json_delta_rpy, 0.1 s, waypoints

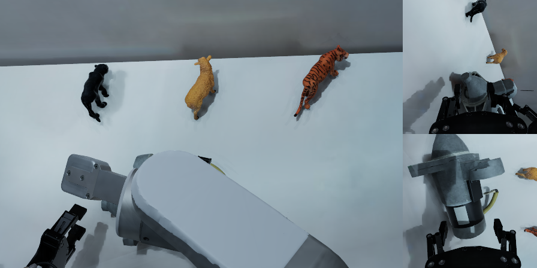R 522 -29 97, 36 19 -91, 93 -19 33, 71. L 486 143 82, 88 -15 -44, 37 -36 86, 40. Camera 299 -208 735, 43 25 -87, 11 -97 -22

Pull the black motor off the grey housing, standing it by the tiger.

{"right": {"position": {"x": 2.7, "y": 2.7, "z": -3.6}, "rotation": {"roll": -2.7, "pitch": 2.6, "yaw": 1.5}}, "left": {"position": {"x": 1.7, "y": -1.6, "z": -3.4}, "rotation": {"roll": -2.5, "pitch": 2.1, "yaw": 1.0}}}
